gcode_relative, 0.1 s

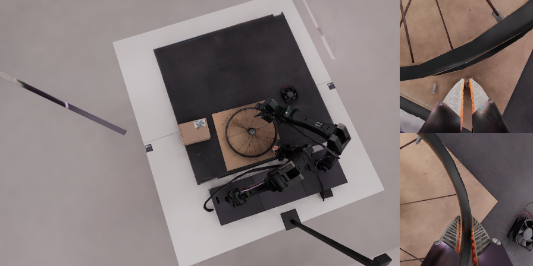R 412 -66 105, 40 1 -92, 60 -75 26, 14. L 183 -70 17, 49 22 -84, 37 -93 -3, 8. Camera 196 416 1303, 18 -6 -98, -33 -94 0

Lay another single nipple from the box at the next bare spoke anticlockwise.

T1 G91 G1 X0.0 Y0.0 Z0.0 A0.0 B0.0 C0.0 S9.4
T2 G91 G1 X0.4 Y-0.8 Z0.0 A-0.3 B-0.1 C0.0 S19.6
